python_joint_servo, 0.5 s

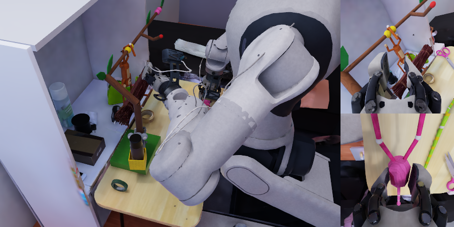R joints -101 -26 51 -121 -78 -37 56, 213 -239 56, 11 12 -99, 99 6 12, 38. L joints 49 -42 4 -119 71 42 3, 378 3 351, 73 -68 4, -59 -66 -46, 29. Camera 53 802 957, 22 -69 -69, -95 -30 0
right.servo_j([-1.763, -0.456, 0.892, -2.118, -1.353, -0.641, 0.973])
right.gripper.move(0.038)
left.servo_j([0.851, -0.734, 0.075, -2.080, 1.233, 0.735, 0.051])
left.gripper.move(0.029)

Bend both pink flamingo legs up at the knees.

right.servo_j([-1.740, -0.487, 1.007, -2.123, -0.995, -0.521, 1.120])
right.gripper.move(0.000)
left.servo_j([0.725, -0.748, 0.130, -2.106, 1.526, 0.509, -0.284])
left.gripper.move(0.028)
